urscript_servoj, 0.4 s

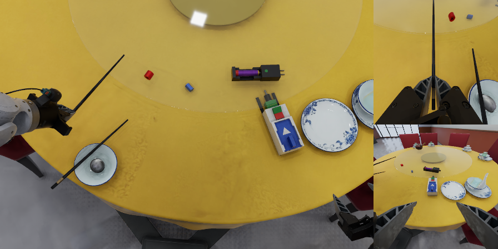R joints 5 50 -33 -121 51 8 33, 247 -400 204, 75 30 -59, 36 -93 -1, 82. L joints 13 -16 24 -97 -72 24 -9, 420 292 75, 40 -29 -87, -59 -81 0, 5. Camera 130 -48 940, 31 3 -95, 8 -100 0
servoj([0.0792, 0.8745, -0.5699, -2.1047, 0.8920, 0.1311, 0.5774]) # right
rq_move(2) # right
servoj([0.2263, -0.2866, 0.4103, -1.6849, -1.2528, 0.4210, -0.1537]) # left
rq_move(239) # left

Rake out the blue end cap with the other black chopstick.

servoj([0.2339, -0.3550, 0.4253, -1.7467, -1.3561, 0.3604, -0.0131]) # left
rq_move(255) # left
